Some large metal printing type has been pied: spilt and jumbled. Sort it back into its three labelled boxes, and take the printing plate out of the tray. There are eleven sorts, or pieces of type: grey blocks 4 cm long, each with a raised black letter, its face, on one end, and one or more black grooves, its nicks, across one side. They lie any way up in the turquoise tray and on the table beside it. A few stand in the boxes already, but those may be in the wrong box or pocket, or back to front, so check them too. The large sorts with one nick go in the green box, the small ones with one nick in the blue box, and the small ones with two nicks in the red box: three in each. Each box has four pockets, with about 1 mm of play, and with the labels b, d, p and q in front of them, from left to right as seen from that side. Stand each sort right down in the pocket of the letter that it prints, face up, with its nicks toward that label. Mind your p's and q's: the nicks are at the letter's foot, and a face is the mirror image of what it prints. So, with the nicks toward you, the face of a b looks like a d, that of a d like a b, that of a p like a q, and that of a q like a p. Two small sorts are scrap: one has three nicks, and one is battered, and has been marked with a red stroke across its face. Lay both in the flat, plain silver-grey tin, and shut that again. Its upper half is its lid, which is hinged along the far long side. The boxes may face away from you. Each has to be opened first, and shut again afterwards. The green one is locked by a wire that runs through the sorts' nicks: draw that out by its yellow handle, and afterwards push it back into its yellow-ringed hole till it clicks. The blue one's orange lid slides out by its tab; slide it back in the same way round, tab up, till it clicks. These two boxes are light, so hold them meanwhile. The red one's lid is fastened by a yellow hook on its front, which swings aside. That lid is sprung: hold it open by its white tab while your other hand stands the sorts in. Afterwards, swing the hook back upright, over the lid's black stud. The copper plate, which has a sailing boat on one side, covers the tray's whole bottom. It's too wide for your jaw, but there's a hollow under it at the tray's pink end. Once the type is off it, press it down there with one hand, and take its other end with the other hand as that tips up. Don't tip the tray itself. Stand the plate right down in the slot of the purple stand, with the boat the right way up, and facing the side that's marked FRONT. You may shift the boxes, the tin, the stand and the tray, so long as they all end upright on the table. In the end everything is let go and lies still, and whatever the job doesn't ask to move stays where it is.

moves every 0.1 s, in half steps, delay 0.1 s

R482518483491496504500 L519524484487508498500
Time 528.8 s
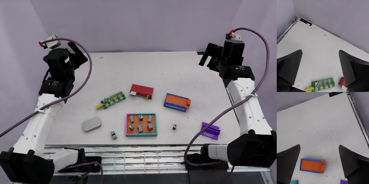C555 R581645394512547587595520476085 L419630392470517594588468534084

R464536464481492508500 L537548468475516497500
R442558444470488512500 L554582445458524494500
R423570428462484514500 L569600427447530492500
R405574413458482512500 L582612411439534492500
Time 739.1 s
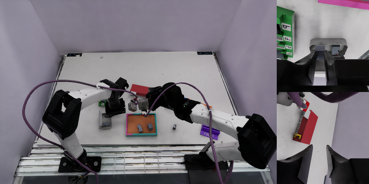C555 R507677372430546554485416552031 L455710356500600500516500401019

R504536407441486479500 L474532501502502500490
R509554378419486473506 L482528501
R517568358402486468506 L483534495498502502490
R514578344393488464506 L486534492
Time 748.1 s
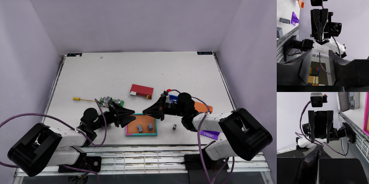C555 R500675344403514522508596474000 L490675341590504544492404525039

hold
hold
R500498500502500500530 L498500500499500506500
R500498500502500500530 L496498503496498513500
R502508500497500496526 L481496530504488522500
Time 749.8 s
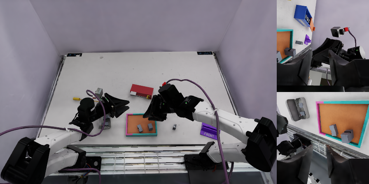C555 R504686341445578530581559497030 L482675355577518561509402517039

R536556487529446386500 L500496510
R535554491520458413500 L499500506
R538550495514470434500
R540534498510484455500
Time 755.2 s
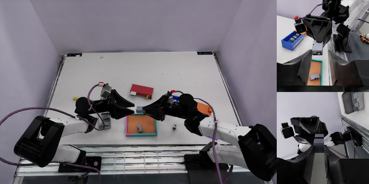C555 R500669343407516533505595469020 L490662342598484506502473404039

R499464496510494510490
R500472498510496508490
R500480498507496505490
R500484500505498503490
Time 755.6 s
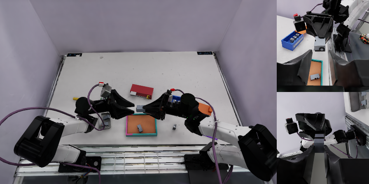C555 R500665342406511531502596472020 L490662342598484506502473404039

R500490502
R498492502
R498492502
R499492504
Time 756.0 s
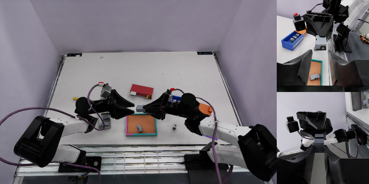C555 R500664342405510530501596473020 L490662342598484506502474404039

R499494504
R498494502
hold
hold
hold
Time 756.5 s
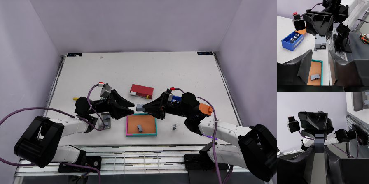C555 R500664342405509530501596473020 L490662342598484506502474404039

hold
L513502504500496500500
L526502507500494500500
L534500506
L536500507500496500500
L523496514
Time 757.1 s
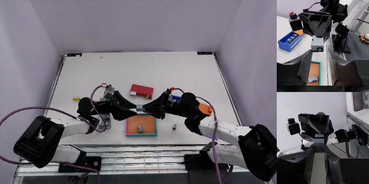C555 R500664342405509530501596473020 L494663340599484505501473404039

L515492515
L507492517
L505492517
L505492517
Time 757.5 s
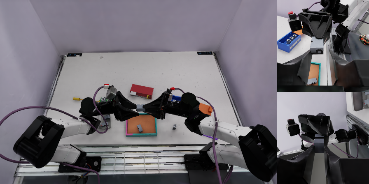C555 R500664342405509530501596473020 L495663340599484506501472404039

L505492517
L505494515502496500461
L502502510500498502461
L501504504498500502473
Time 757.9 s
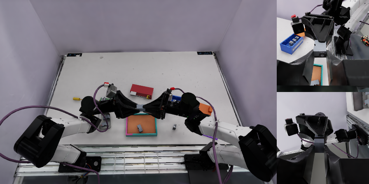C555 R500663342405509530501596473020 L496661342598483507503474403027

L502504500498500502475
L500504500498500502475
L500504500498500500475
hold
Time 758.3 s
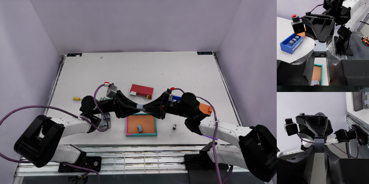C555 R500664342405509531501596473020 L496662342598484508503474404026

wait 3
R500500502502502500517
R500500502502502500517
R500500502502502500516
hold
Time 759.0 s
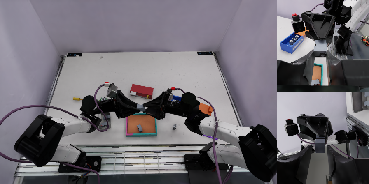C555 R500664343406509532501596473035 L496662342598484508503473404026

R499500496 L499494496
R499500496 L499494496
R499500494 L499494496
R498502492500494500500 L498496492500504500490
R500504488500492498500 L500496488498506500490
R511508484495490497500 L480508502482498503490
R524512479493490495500 L458520516464490505490
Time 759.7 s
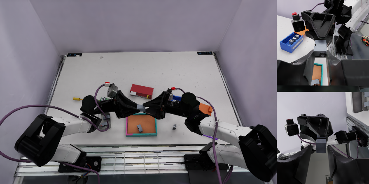C555 R500664343406509532501596473036 L496663342598484508503472404026

R544492483495494497500 L446544527427476512490
R560474492498500498500 L441564534397466516490
R554478494498500498500 L446568537375458516490
R537488493495498497500 L444570546365446516490
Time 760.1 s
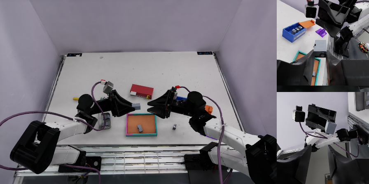C555 R507659343406507533499597477036 L489666346597492522515449415026

R517506491491496496500 L439580553359436519490
R506516491489494494500 L437578553361430521490
R503516493491496496500 L435576551366424524490
R503514495491496496500 L432580548368420526490
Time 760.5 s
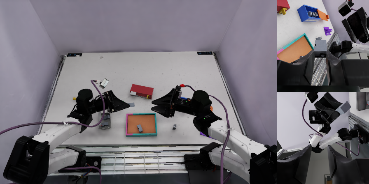C555 R510657342406507533499597477036 L481675354586522546539414466026

R504512497493498497500 L426574541376416530490
R504510497493498497500 L424568539380414534490
R502508498 L425568533388412540490
R502506498 L426566527393410545490
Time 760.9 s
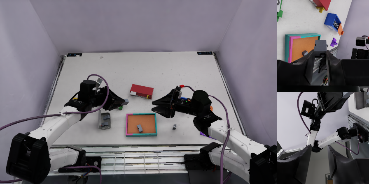C555 R510658342406508532500597474036 L473683363561560552552420531026

L419566522398408553490
L412564519404406560490
L418556528415412564490
L425548535426416568490
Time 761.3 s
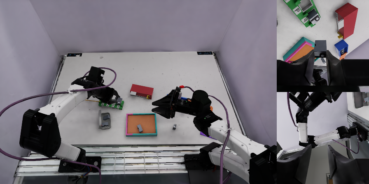C555 R510658342405510531501596473036 L464691371524591535543458580026

L444552537441432561490
L458560535453446552490
L462560503467464537490
L465552478474476525490
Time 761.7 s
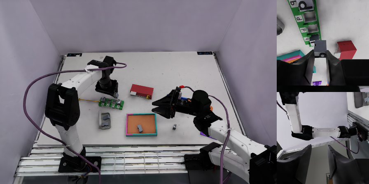C555 R510658342405509531501596473036 L459699383493599513524489596026

L471526467483486516490
L480510469488490511490
L484508472487492509490
L484508472487494507490
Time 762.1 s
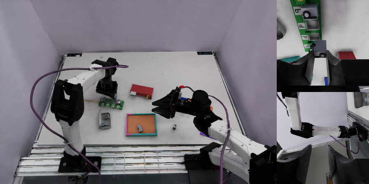C555 R510658342405509531501596473036 L457703383486599508519494598026

L486508472487494507490
L487508474489496506490
L487508476489496506490
L490506482493498503490
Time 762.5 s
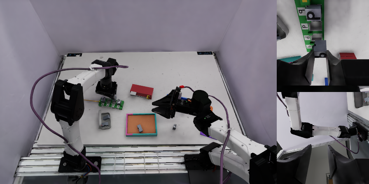C555 R510658342405509531501596473036 L456703381485599506517497598026

L493506487494498503490
L497506493
hold
hold
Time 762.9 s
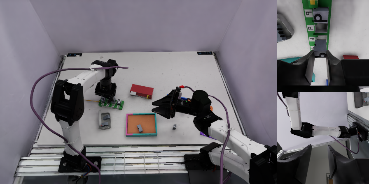C555 R510658342405509531501596473036 L455704379483599503516500599026

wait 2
L503506506
L503512507502502500490
L503512507
L501516506
L501516506
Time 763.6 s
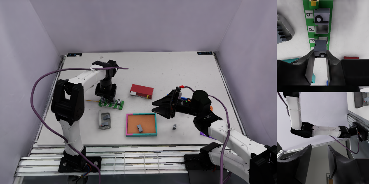C555 R510658342405509531501596473036 L455705379483598502516501599026

L501512506
L503506507
L504502511
L504500511
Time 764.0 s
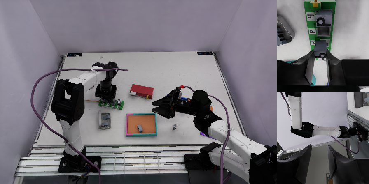C555 R510658342405509531501596473036 L455707378482598501516502599026

L504500509
L503500507
L502500508
L501500504
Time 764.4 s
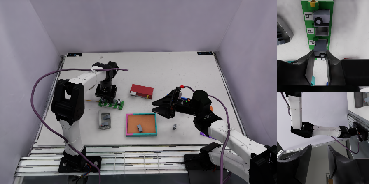C555 R510658342405509531501596473036 L455707379483598503516500599026

hold
hold
hold
hold
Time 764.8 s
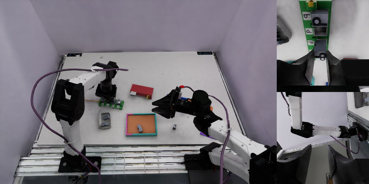C555 R510658342405509531501596473036 L455707380483599504516499599026

L500500500
L500502500
L498506498
L498508498
L497510496
L497510496
L497512494
L495514495
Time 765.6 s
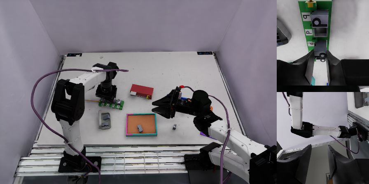C555 R510658342405509531501596473036 L455709379483599504517499599026

L495510497
L498508498
L498508500
L500508502
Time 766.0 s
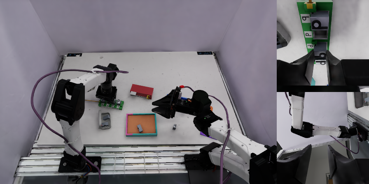C555 R510658342405509531501596473036 L455711379483599504517499599026

L500508502
L501508504
L501506504
L501504504
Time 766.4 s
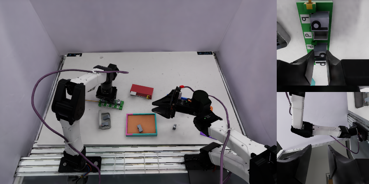C555 R510658342405509531501596473036 L455711379483598504517499599026

hold
hold
hold
hold
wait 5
